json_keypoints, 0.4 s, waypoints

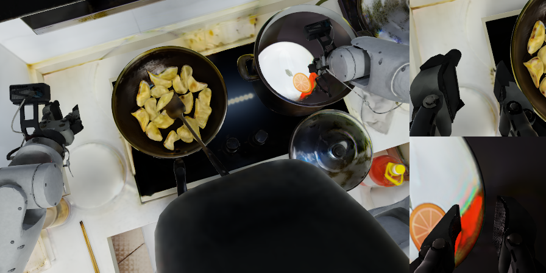R 458 -434 93, 37 -6 -93, 0 -100 6, 31. L 465 268 293, 73 -16 -67, -21 -98 0, 29. Camera 185 17 995, 18 -5 -98, -30 -96 0
{"right": {"points": [414.2, -426.9, 204.7, 458.0, -408.3, 91.6, 458.1, -459.4, 94.8]}, "left": {"points": [377.4, 286.7, 373.6, 459.5, 244.1, 293.4, 469.8, 291.7, 293.5]}}

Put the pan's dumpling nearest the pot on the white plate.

{"right": {"points": [414.1, -419.5, 296.8, 460.3, -397.1, 185.2, 458.5, -449.2, 186.2]}, "left": {"points": [377.2, 286.4, 373.7, 459.2, 243.4, 293.5, 469.8, 292.0, 293.6]}}
